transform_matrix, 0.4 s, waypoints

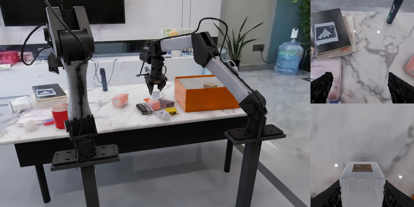R 444 -20 40, 18 5 -98, 19 -98 -1, 43. L 364 377 202, 70 0 -71, 0 -100 1, 79. Camera -694 234 456, 90 -20 -38, -22 -97 -1
right matrix: 0.964 0.190 0.184 0.444 0.185 -0.982 0.048 -0.020 0.190 -0.013 -0.982 0.040; gripper: 0.043
left matrix: 0.709 0.002 0.705 0.364 0.007 -1.000 -0.004 0.377 0.705 0.007 -0.709 0.202; gripper: 0.079

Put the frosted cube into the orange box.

right matrix: 0.955 0.138 0.263 0.417 0.117 -0.989 0.092 -0.073 0.273 -0.057 -0.960 0.182; gripper: 0.000
left matrix: 0.710 0.003 0.705 0.364 0.007 -1.000 -0.002 0.377 0.705 0.006 -0.710 0.202
